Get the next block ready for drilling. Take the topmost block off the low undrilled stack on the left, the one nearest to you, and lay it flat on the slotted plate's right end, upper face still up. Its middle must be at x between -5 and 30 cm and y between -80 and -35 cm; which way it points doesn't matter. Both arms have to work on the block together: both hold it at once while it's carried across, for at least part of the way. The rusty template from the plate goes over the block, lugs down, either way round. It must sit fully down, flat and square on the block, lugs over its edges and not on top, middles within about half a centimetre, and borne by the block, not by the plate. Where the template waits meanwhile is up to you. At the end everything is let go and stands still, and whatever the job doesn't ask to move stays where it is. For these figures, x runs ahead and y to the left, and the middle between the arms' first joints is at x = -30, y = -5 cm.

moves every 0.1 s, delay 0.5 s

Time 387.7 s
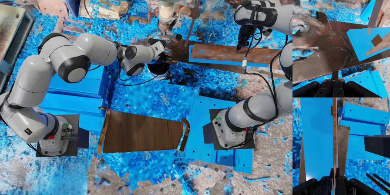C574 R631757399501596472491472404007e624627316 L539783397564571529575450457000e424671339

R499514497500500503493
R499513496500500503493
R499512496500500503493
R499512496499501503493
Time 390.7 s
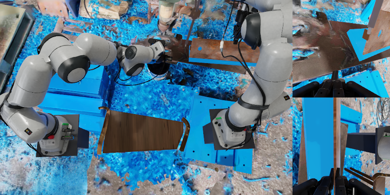C574 R631765412495575434494434425007e611651358 L539783397564571529575450457000e424671339

R503522509496501500493
R503521507497501500492
R503519504497501500491
R503516502496501500491
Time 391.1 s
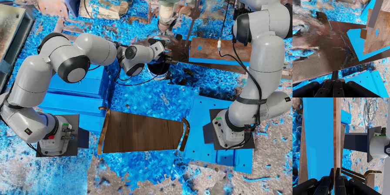C574 R631768416494565424495424436007e612664369 L539783397564571529575450457000e424671339

R503515501496502500490
R503514500496502500490
R504513499496502500490
R504511498496502500490
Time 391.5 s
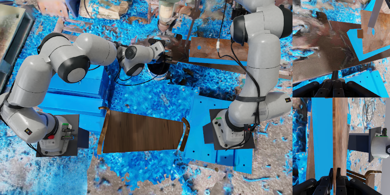C574 R632772419495564423495423436010e612670373 L539783397564571529575450457000e424671339

R504508496496502500490
R504505495496502500490
R504502494496502500490
R504500493496502500490
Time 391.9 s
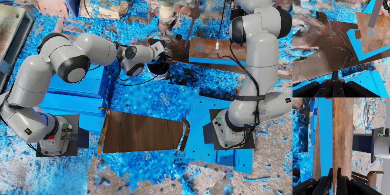C574 R632776421495564423496423436012e613673374 L539783397564571529575450457000e424671339

R504500493496502500490
R504499493496502500490
R504499493497502500490
R503499493497502500490
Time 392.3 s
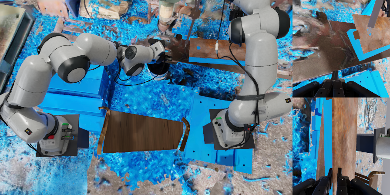C574 R632778422495564423496423436013e613676375 L539783397564571529575450457000e424671339

R503498493497502499490
R503497494497501499490
R502497494
R502496495
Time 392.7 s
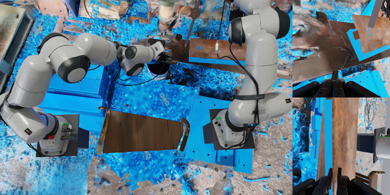C574 R632779422494564423496423437013e614676376 L539783397564571529575450457000e424671339

R502496496
R501496496
R501496496
R501496497
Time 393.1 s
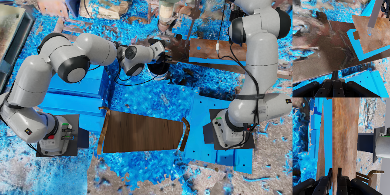C574 R632779421493563423496422437013e614677376 L539783397564571529575450456000e424671339

R502500505
R502504513
R502504514
R502509514
R502513514
R502512513503500499490
R501512510504500499490
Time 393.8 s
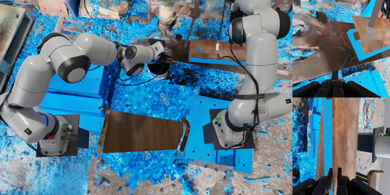C574 R632779421493561421496421439013e615679376 L539783397564571529575450456000e424671339

R501511507504500499490
R501510506504500499490
R501508503503500499490
R500508499503500500490
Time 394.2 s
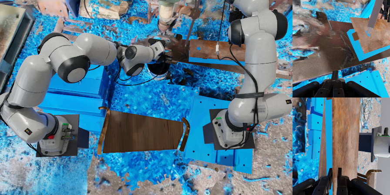C574 R632782422493559420496419441014e616683378 L539783397564571529575450456000e424671339

R500506498503500500490
R500505495
R500503492
R499501492
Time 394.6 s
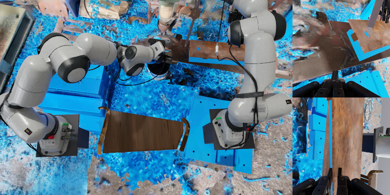C574 R632784422493559420495420441014e616685379 L539783397564571529575450456000e424671339

R499498492
R499496493
R499496493
R498496493
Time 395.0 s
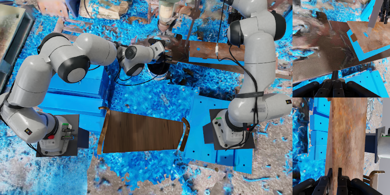C574 R633786422493560420495420440014e616685379 L539783397564571529575450457000e424671339

R499496493
R499496493
R499496493
R498494493
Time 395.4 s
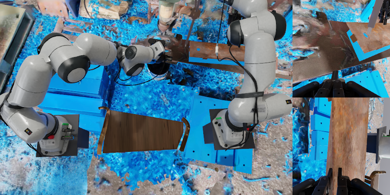C574 R633787422493561421495420440014e616685379 L539783397564571529575450457000e424671339

R497492493
R497492490
R497492487
R496492484
R496492481
R496492479
R497492478
R497493477
R497493476
R497493476
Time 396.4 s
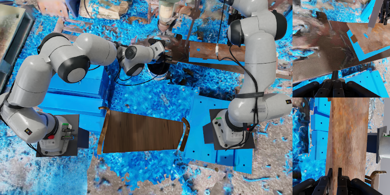C574 R633787421493561421495421439014e616683378 L539783397564571529575450457000e424671339

R498494476
R498494476500497499489
R498494474499497499489
R499494474499497499489
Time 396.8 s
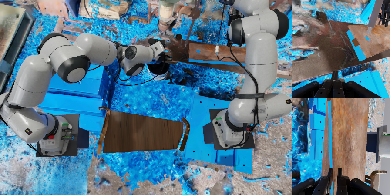C574 R632786418492561422495421439013e615679377 L539783397564571529575450457000e424671339

R499494476498497499490
R500494478498497499490
R500494483498497499490
R501494487498497499490
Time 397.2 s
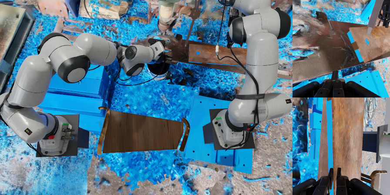C574 R632786417492563422494422438011e614677376 L539783397564571529575450457000e424671339

R501494488498497499490
R501494488498497499490
R501494488498497499490
R501494488498497499490
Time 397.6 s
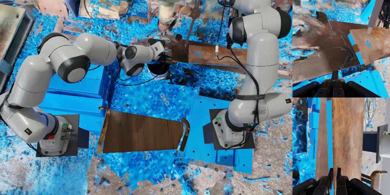C574 R631786416492563423495422438011e614675375 L539783397564571529575450457000e424671339

R501494488498497499490
R501494488498497499490
R501494488498497499490
R501494488498497499490
R501494488498497499490
R501500494499499500514
R501505500500500500509
R501505504500500500514
R502506510501500500507
R502506518501500500506
R502506523
R501488525504498499525
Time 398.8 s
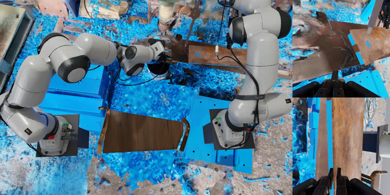C574 R631786415492562422495422438015e614675375 L539783397564571529575450457000e424671339

R501471524507497498524
R500454517511498498540
R501441510515498497529
R502433500518498496539
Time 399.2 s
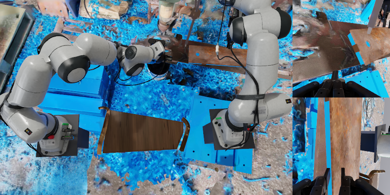C574 R632785416491561421495421439027e614676375 L539783397564571529575450457000e424671339

R502431492521498496526
R502453488516498496520
R501476487511498496508
R503498489506498496500
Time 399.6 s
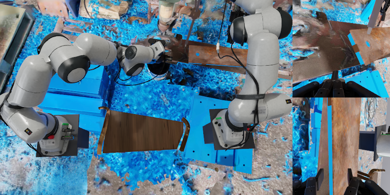C574 R631775423491566425495425434063e615671373 L539783397564571529575450457000e424671339

R506512494504497495500
R508516498503497494500
R508514500503497494500
R505508502503497495500
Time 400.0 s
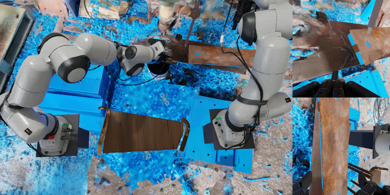C574 R631757423490575435495435425089e614657364 L539783397564571529575450457000e424671339

R503503504502498496500
R502498504
R502497503
R502497502
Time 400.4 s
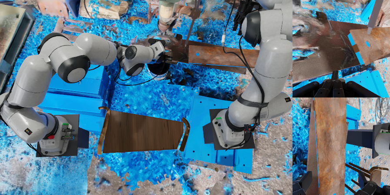C574 R631757420492577437495436423089e614652360 L539783397564571529575450457000e424671339

R502497501
R500497501
R499498501
R499498501
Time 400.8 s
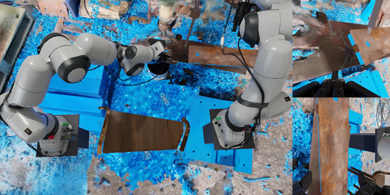C574 R631759421496578438494438422089e612652360 L539783397564571529575450457000e424671339

hold
hold
hold
hold
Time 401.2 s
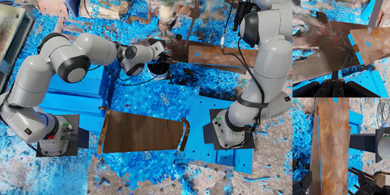C574 R632758421496578438493438422089e612652359 L539783397564571529575450457000e424671339

hold
hold
hold
hold
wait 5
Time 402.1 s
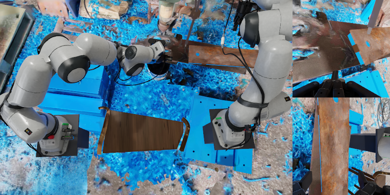C574 R632758421496579438494438422089e613651359 L539783397564571529575450457000e424671339

hold
hold
hold
hold
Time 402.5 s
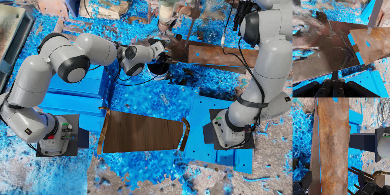C574 R632758421495578438494438422089e613652359 L539783397564571529575450457000e424671339

done
